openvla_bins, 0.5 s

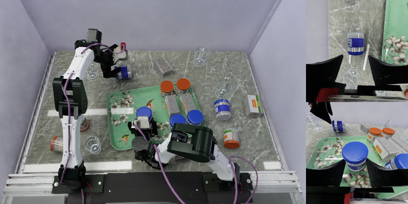R -37 79 1004, 2 -84 54, 100 -3 -8, 67. L -191 -173 1107, 58 14 81, 16 95 -28, 86. Camera 962, 2 -51 -86

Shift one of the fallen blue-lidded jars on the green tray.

128 131 133 128 128 129 78 128 129 129 127 129 128 255
